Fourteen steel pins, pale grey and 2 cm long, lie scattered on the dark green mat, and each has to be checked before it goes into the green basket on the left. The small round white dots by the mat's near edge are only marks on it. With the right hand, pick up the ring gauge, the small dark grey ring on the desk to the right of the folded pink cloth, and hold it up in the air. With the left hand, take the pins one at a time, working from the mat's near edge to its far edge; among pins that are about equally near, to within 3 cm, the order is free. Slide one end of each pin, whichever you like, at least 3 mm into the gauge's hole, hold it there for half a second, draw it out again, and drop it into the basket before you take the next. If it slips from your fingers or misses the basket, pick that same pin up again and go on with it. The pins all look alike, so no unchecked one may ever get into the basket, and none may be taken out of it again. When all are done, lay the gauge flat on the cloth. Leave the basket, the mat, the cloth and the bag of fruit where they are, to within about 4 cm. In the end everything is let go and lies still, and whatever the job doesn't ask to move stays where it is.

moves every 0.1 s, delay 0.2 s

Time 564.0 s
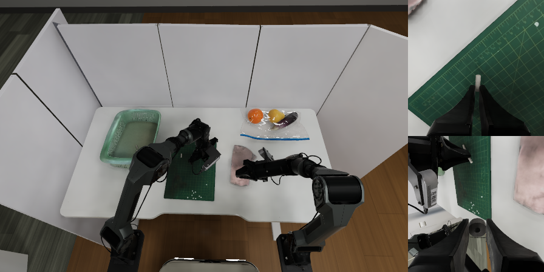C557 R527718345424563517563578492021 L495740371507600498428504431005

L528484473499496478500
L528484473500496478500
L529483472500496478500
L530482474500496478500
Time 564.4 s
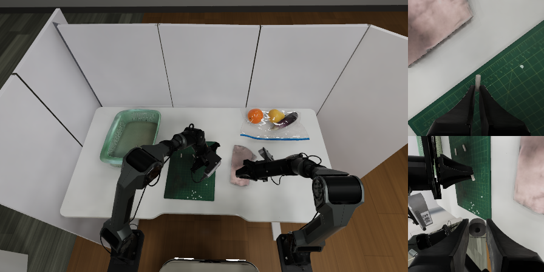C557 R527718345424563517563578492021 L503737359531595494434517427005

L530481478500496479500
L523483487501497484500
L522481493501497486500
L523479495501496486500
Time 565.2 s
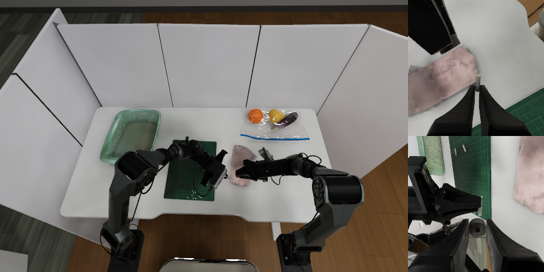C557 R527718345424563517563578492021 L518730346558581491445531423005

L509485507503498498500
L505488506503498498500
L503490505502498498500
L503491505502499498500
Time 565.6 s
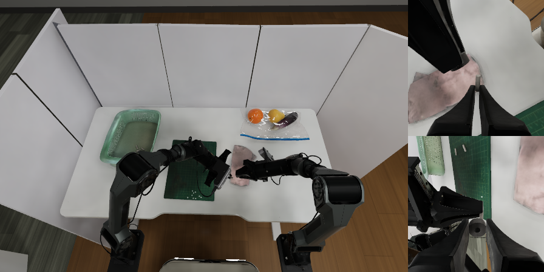C557 R527718345424563517563578492021 L521728346559580492446532422005

L503491505502499498500
L503490505502499498500
L502492504
L501494503
L500497503
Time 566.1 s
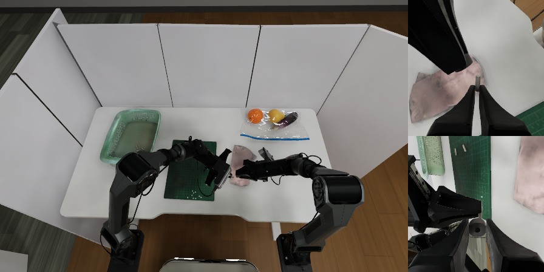C557 R527718345424563517563578492021 L522727347560580493446533423005

L500499502
hold
hold
hold
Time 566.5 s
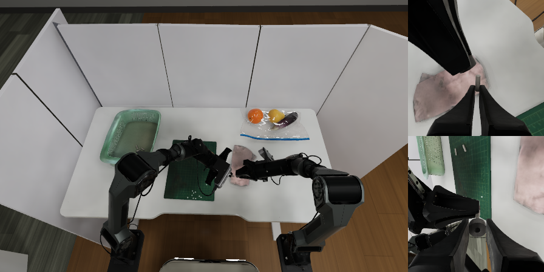C557 R527718345424563517563578492021 L522726347560579493446534423005

L503497501
L507494501
L508494500
L507496497
L506498495
L505499495
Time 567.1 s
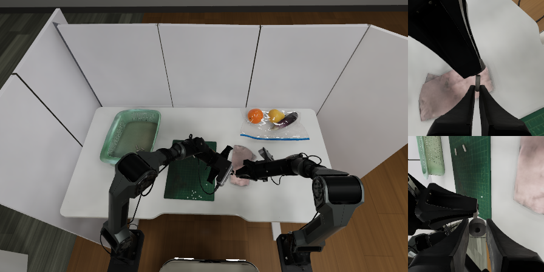C557 R527718345424563517563578492021 L524724349561579495448535422005

L505499495
L506499495
L506499496
L506499496
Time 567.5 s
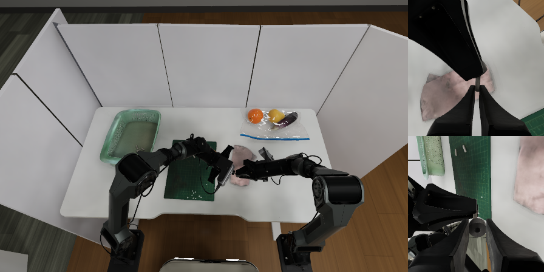C557 R527718345424563517563578492021 L524723349561579495448535422005

L506499497
L506499497
L505499498
L505499499
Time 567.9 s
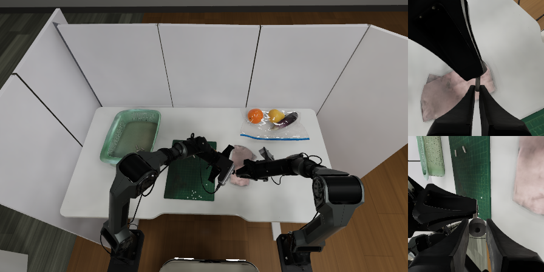C557 R527718345424563518563578492021 L525723349560580495447535422005

L505499499497498500500
L504499499495495500500
L504499497491490501500
L503500496488485501500
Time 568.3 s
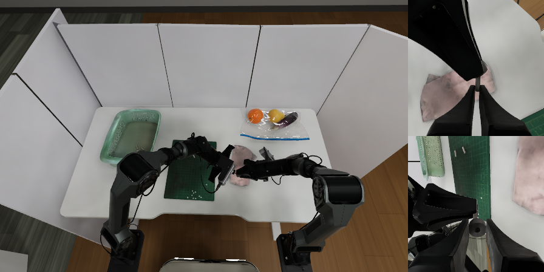C557 R528718345424563518563577492021 L525723349560580495448534422005

L503499493485482501500
L502499491484481501500
L502499488483480501500
L503498487483480502500
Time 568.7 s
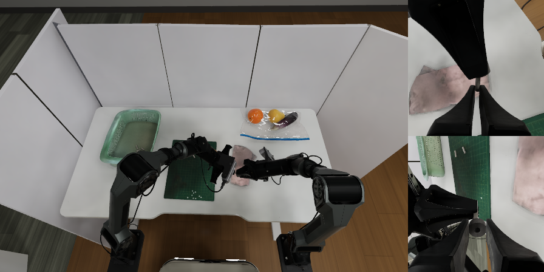C557 R528718346424563518563577492021 L525724348559581494461522411005

L503498490488487501500
L504498492494494500500
L504498493
L504498493
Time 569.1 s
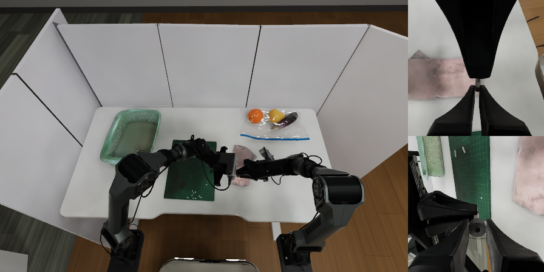C557 R527718345424563518563577492021 L524724347558581493480506402005

L504498494
L504498494
L504498494
L503498495
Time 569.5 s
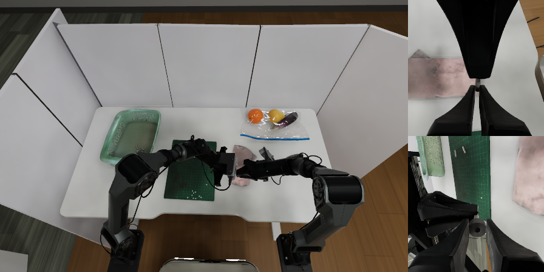C557 R527718345424563518563577492021 L524724346558581494480506402005

L503497496
L503497497
L503497497
L502497498
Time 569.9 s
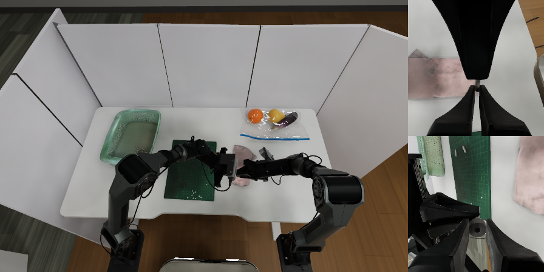C557 R527718345424563517563578492021 L524724346558581493480506402005

L500499499504506499500
L498501501509512498500
L496502502513517497500
L495502503515519497500
L495502504516519498500
L495502504516519499500
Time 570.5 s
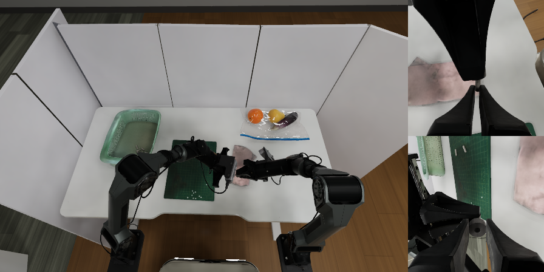C557 R527718345424563517562578492021 L524724346559580494469516406005

L497501504513517499500
L500500504511514499500
R501501502 L501499503507509500500
R501501502 L502499502503506501500
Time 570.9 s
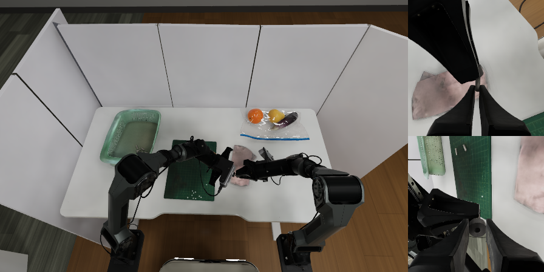C557 R527718345424563517562578492021 L524724347561579495452531418005

R501501502 L502499502501503501500
R501501502 L503498502
R501501502 L503498502
L503498503
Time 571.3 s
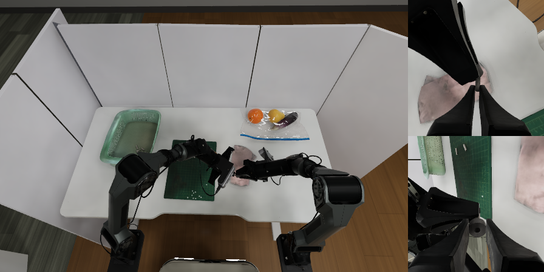C557 R527718345424563517562578492021 L525724347560580495447535422005

L503498504
L503498505
L503498506
L503498506
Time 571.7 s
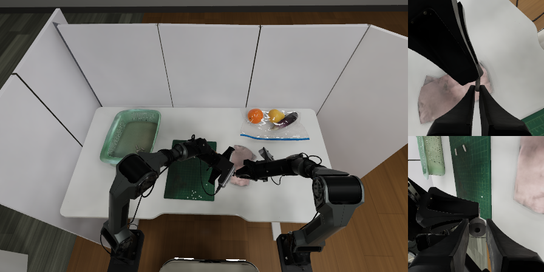C557 R527718345424563517562578492021 L525724347560580495447534423005

L502498506497497499500
L501498506496494500500
L500498504491489500500
L500498502487484501500
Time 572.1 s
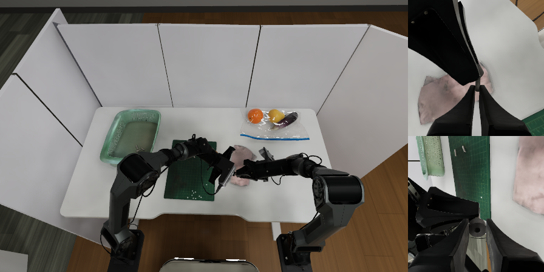C557 R527718345424563517563577492021 L525724348559580494447534422005

L499499500485481501500
L499499497483479502500
L497500496483479502500
L497500495483479503500
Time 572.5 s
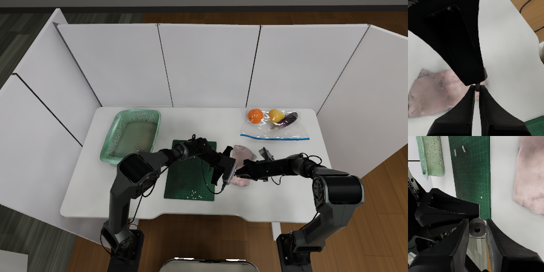C557 R527718345424563517563578492021 L526723346559580493463520409005

L496501497489486502500
L495503500494492502500
L495504501498498501500
L495504501
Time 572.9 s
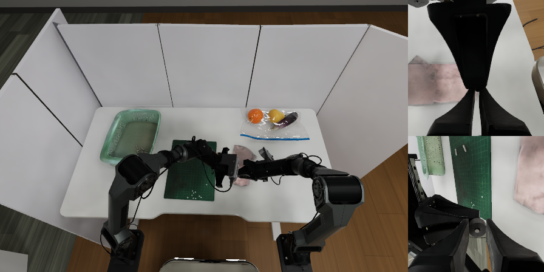C557 R527718345424563517562578492021 L526722345560580493479507402005

L495504502
L495504502
L495503502
L495503502
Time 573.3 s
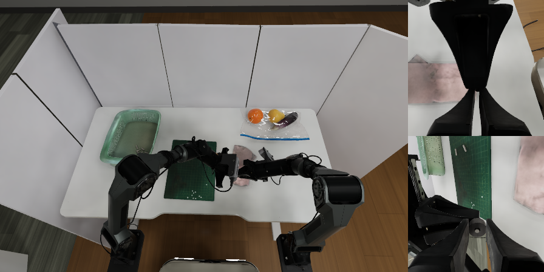C557 R527718345424563517562578492021 L526722345560580493480506402005

L495503501
L496503501
L496503502
L497503502
L497503501
L498502501
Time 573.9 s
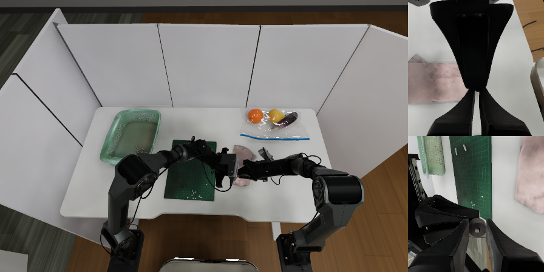C557 R527718345424563517562578493021 L526722345560580492480505402005

L499502500
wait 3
L496504501
L492507502
L481512504501501502500
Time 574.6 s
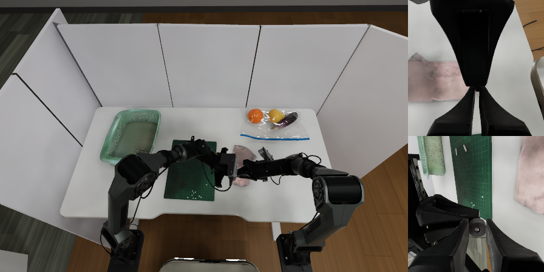C557 R527718345424563517562578493021 L525723345559580492480505402005

L473514507502501503500
L467508512503503505500
R498498498 L464500518505504506500
R498498498 L462495520506505507500
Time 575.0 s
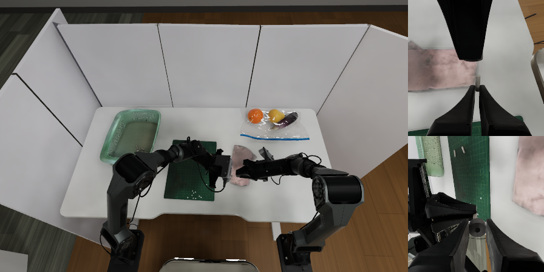C557 R527718346425563518563577492021 L518727346556582492478505403005

R498498498 L461494520506506508500
R498498498 L460494520506506508500
R498498498 L461493521506506508500
R499499498 L462492522507507508500
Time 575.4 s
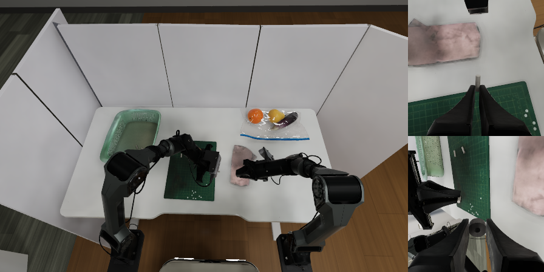C557 R527718346425563518563577492021 L505727352549587492472507404005

R499499498 L462491523507507508500
L461492523507507508500
L461492523507506508500
L461492523507506508500
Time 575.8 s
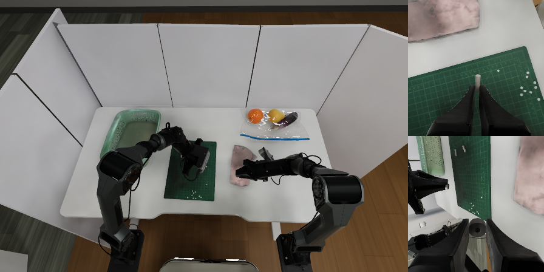C557 R527718345424563517563578492021 L491725358540591493464509407005

L461492523507506508500
L462491523507507508500
L462491523507507508500
L461491523507507508500
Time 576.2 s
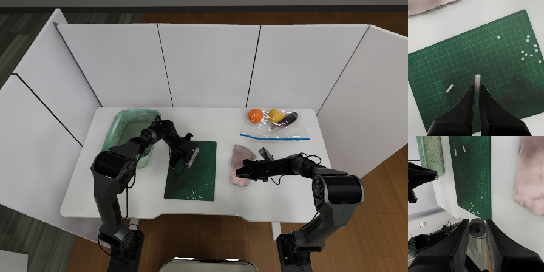C557 R527718345424563517563578492021 L477724364531595496457510411005

L460492523508506508500
L460492523508506508500
L461492524507506508500
L461493524507507508500
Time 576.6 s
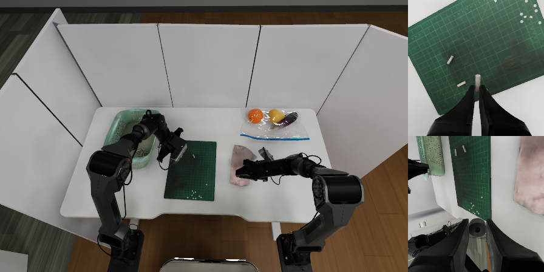C557 R527718345424563517563578492021 L464722370522598500449511415005

L460494523507507509500
L459497522506507509500
L459498523506507509500
L459500523506507509500
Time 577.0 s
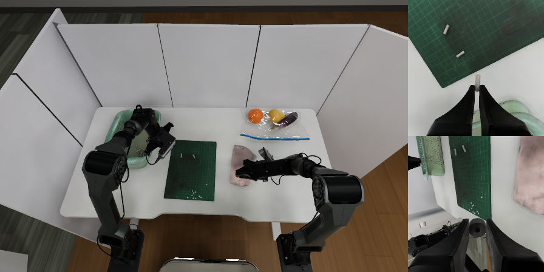C557 R527718345424563517563578492021 L450720377513599505442512419005

L460501523506506509500
L459502522506506509500
L459502524506507509500
L459501525505505506500
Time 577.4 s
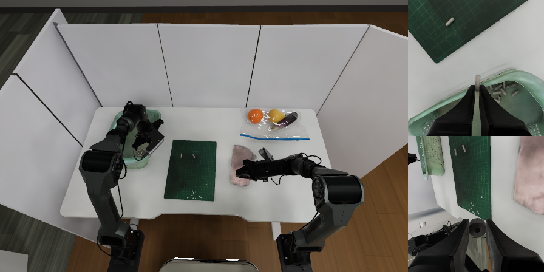C557 R527718345424563517563578492021 L436719383504599510435510424005

L459501526505504504500
L466501523504502502500
L472501519503501501500
L484501513
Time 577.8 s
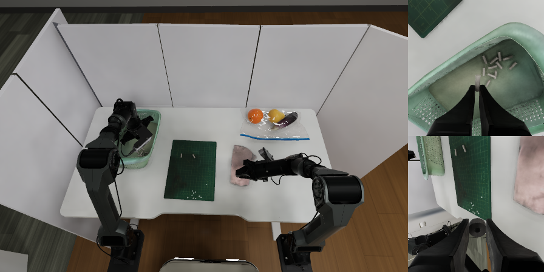C557 R527718345424563517563578492021 L423719390499599514431509428005

L493501508
L508496505501501500516
L518491503502501500516
L531483501503500500510
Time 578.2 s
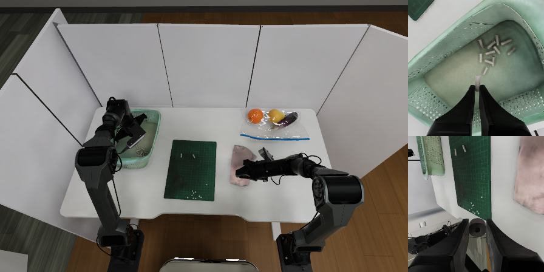C557 R527718345424563517563578492021 L417719393498599515431510428007

L540476499504500500500
L529479499504499500500
L516486501503499500500
L505493503
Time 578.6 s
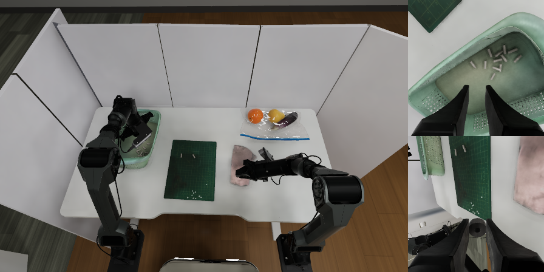C557 R527718345424563517563578492021 L427714392499599517430511429020

L502495503
L502496503
L502496503
L502496503
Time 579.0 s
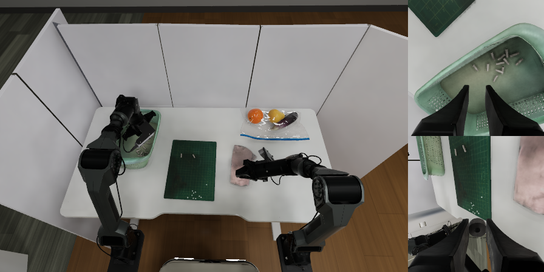C557 R527718345424563517563578492021 L428713392499599517431511429020

L502497503
L501498502
hold
hold
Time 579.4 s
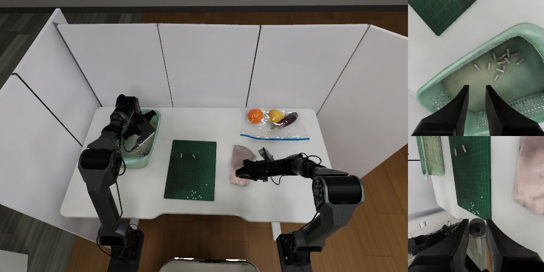C557 R527718345424563517563578492021 L428713392498598518431512429020

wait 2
L512507502499502500500
L541524506496508500500
L579547505493515500500
L611571496489520500500
L623582481488522501500
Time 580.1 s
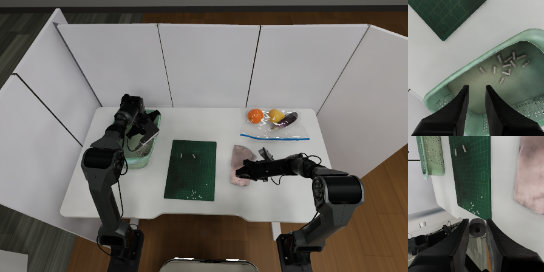C557 R527718345424563517563578492021 L439717394499599516425510434020

L583558482492514501500
L567549477493511502500
L546536482495507501500
L528525488497504501500
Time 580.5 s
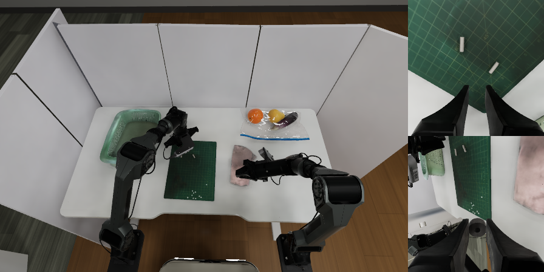C557 R527718345424563517563578492021 L472738388500600506413503451020

L513515492498502501500
L502507498
L499505500
L499505499
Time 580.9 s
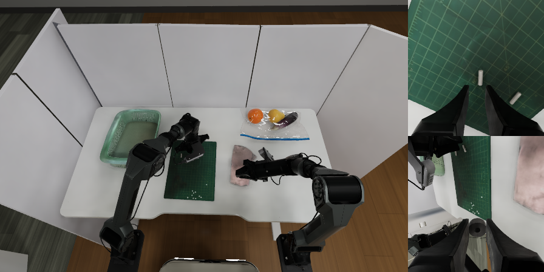C557 R527718345424563517563578492021 L480743385499600505411502455020

L498506499
L498505499
L499504500
L499502500
hold
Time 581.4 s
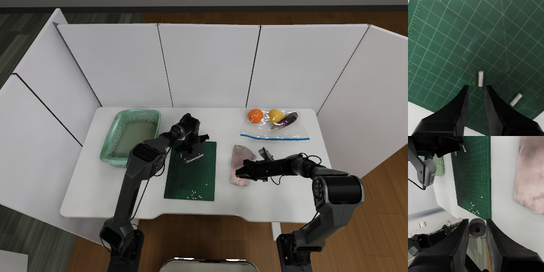C557 R527718345424563517563578492021 L480744385499600504411501455020

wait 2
L499502499
L498505499
L497508498
L497509496
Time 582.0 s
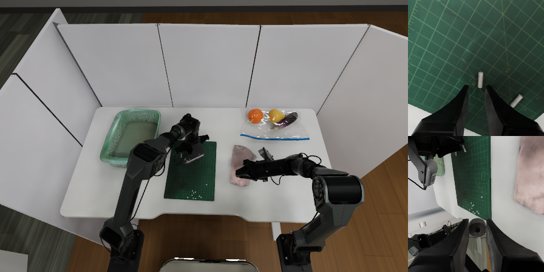C557 R527718345424563517563578492021 L480745385499600504411501455020

L497507496
L498505496
L498504497
L498503497
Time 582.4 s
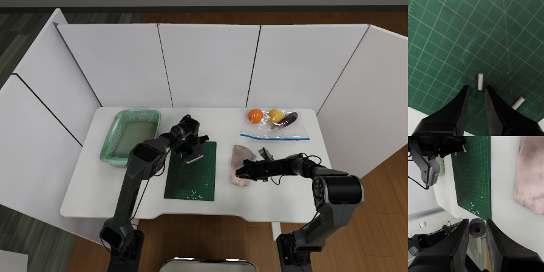C557 R527718345424563517563578492021 L479746385500600505411502455020

L498503497
L498503497
L498503497
L499502498
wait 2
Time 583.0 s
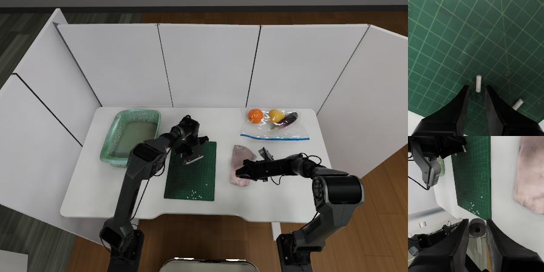C557 R527718345424563517563578492021 L479747384499600504411501455020

L500501499499500500494
L500501499499500500494
L499501499499500500490
L499501499499500500491
L499501499499500500494
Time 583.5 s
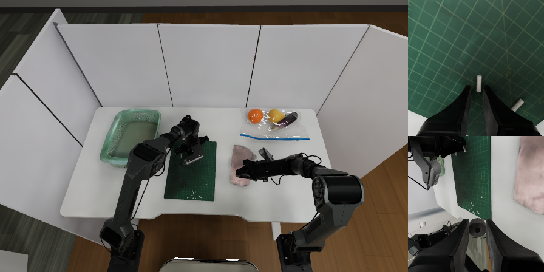C557 R527718345424563517563578492021 L479747384499600504411501455012

L500501498499500500495
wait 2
L502488497499498498504
L504475495498497495500
L512471487497495491500
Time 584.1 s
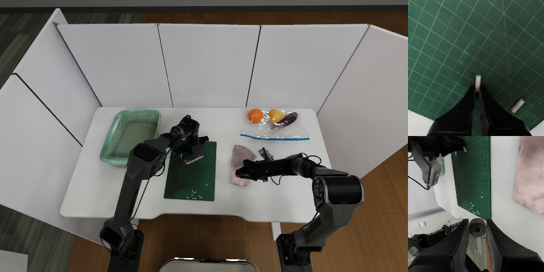C557 R527718345424563517563578492021 L479747384500600504411501454005

L520469483498494488500
L527475478498493486500
L532481476498493485500
L536484475498493484500
